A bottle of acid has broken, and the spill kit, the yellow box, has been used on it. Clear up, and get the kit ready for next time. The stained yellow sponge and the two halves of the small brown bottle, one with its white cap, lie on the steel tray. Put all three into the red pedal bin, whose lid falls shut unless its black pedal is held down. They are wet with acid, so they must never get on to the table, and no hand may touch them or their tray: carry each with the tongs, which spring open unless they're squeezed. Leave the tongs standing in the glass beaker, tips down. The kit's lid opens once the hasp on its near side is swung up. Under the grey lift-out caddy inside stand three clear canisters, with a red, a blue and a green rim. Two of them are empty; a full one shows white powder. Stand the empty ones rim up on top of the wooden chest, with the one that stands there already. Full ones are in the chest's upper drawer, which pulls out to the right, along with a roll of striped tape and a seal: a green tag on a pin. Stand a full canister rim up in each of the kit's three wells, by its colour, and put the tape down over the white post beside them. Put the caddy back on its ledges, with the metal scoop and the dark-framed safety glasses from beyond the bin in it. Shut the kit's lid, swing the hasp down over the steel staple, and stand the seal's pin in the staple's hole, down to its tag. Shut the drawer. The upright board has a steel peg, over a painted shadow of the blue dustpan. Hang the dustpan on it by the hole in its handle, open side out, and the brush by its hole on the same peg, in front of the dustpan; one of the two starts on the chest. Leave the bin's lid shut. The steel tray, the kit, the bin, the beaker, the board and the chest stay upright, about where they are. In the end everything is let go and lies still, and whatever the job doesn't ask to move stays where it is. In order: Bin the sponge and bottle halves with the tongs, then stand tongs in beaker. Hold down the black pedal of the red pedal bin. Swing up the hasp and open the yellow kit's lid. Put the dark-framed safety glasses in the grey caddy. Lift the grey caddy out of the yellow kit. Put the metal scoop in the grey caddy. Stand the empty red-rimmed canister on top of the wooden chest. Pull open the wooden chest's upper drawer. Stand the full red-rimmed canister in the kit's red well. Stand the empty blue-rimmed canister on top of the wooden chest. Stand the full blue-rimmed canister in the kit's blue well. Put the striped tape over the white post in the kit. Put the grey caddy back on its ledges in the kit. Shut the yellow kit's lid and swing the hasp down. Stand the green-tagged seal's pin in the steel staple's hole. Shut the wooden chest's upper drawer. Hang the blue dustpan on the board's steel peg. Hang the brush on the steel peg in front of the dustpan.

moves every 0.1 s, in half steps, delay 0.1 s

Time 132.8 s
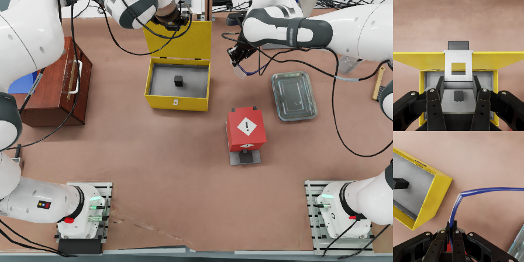C571 R530712395474596489589528535008e611606309 L473674411503593538600501490045e389601299

L502498517
L500498513
L501500511
L500500509
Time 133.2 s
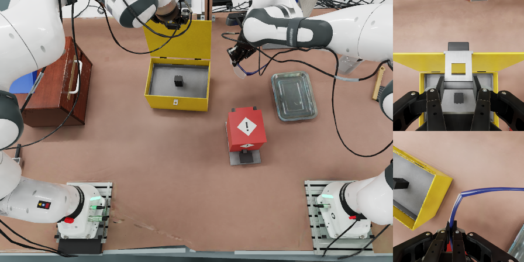C571 R530712395474596489589528535008e611606309 L473674412503592538600501490045e389601300

L500500509
L500500509
L500500509
L501498515
L502498521
L501498524
L501498524
L501498524
L501500520
